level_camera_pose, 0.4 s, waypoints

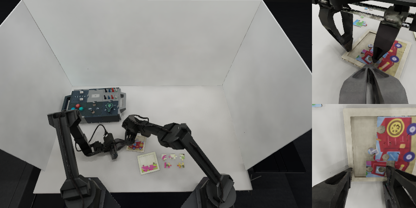R -130 1002 431, -2 100 1, -11 0 -99, 48. L -162 1004 405, 85 37 38, 41 0 -91, 0. Camera 1018, 1 83 56, 100 -2 0
R468750358498600501489500401048 L460751351585537538541500409000

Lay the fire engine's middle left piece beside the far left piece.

R468751356499600500489500401020 L460754350584541537541499409000
